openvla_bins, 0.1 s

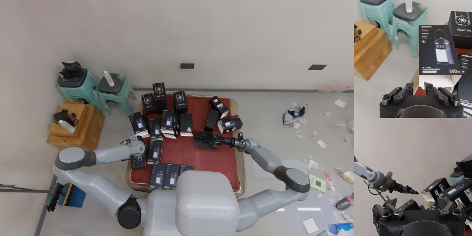R 185 131 1157, -98 -15 9, 16 -51 85, 89. L -310 142 1284, -27 -16 95, 92 -34 21, 24. Camera 1368, 2 -48 -88

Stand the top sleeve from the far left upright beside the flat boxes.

128 128 128 128 128 128 255 126 127 134 128 128 128 64
